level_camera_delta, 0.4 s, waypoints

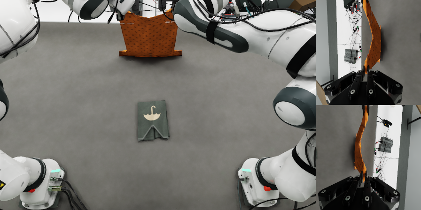R 87 609 719, -12 87 48, -5 -48 87, 11. L -137 619 712, 7 87 49, 6 49 -87, 12. Camera 1023, 3 92 39, 100 -3 0

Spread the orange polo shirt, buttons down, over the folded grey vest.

R504537432482499499489 L500531426482500500489
